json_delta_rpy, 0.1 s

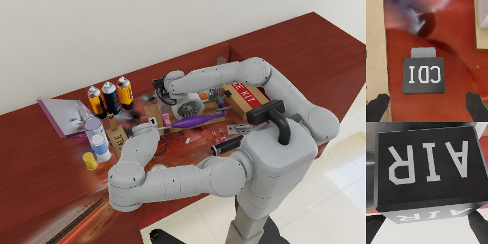R 646 79 197, 80 -15 -59, 19 98 0, 76. L 445 304 53, 50 -7 -87, -14 -99 0, 70. Camera -363 525 1178, 57 -31 -76, -48 -88 0

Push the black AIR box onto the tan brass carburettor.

{"right": {"position": {"x": -1.2, "y": 0.3, "z": 2.0}}}
